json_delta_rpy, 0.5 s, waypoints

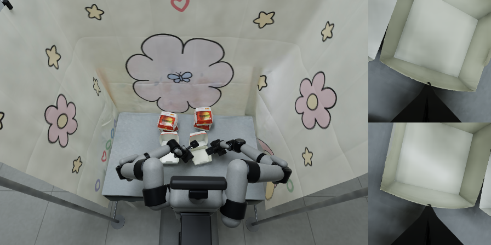R 361 -135 36, -3 43 -90, 87 46 18, 0. L 322 10 31, 5 -43 -90, -81 -55 22, 0. Camera -169 44 1326, 51 1 -86, 2 -100 0

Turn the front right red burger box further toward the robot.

{"right": {"position": {"x": -11.4, "y": 5.1, "z": -0.7}, "rotation": {"roll": 0.3, "pitch": 1.1, "yaw": -3.4}}, "left": {"position": {"x": 13.0, "y": -1.6, "z": 3.8}, "rotation": {"roll": 0.2, "pitch": -1.6, "yaw": -5.8}}}
